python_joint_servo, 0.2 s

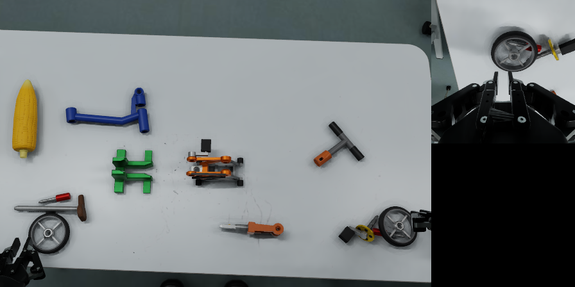R joints 32 -68 23 76 87 -39 -17, 309 -451 67, 29 18 -94, -11 98 15, 18. L joints 36 57 -57 -113 -63 -13 -27, 245 376 50, 76 4 -65, -5 100 0, 23. Camera 158 -27 1044, 30 0 -95, 1 -100 0
right.servo_j([0.567, -1.194, 0.406, 1.333, 1.522, -0.689, -0.304])
right.gripper.move(0.018)
left.servo_j([0.631, 0.993, -0.995, -1.977, -1.091, -0.231, -0.466])
left.gripper.move(0.023)

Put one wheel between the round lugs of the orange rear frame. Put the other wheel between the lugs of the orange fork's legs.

right.servo_j([0.627, -1.218, 0.277, 1.322, 1.601, -0.648, -0.299])
right.gripper.move(0.017)
left.servo_j([0.646, 0.980, -1.022, -1.977, -1.080, -0.215, -0.456])
